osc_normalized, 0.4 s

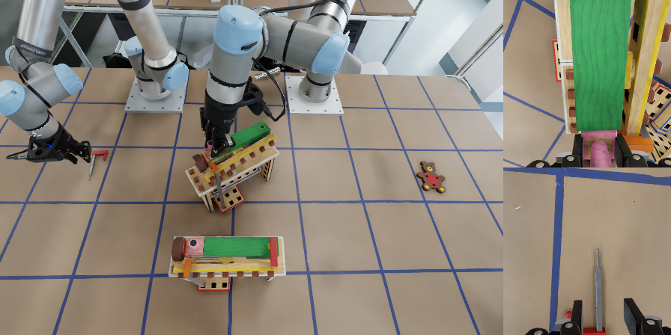R 420 -542 73, -2 -1 -100, 11 -99 0, 41. L 518 -51 295, 14 -23 -96, 86 51 0, 31. Camera 869 24 809, -50 5 -87, 2 100 4

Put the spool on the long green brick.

[0.000, 0.000, 0.000, 0.000, 0.000, 0.000, 0.08, 0.000, 0.000, -0.010, 0.000, 0.000, 0.000, 1.00]
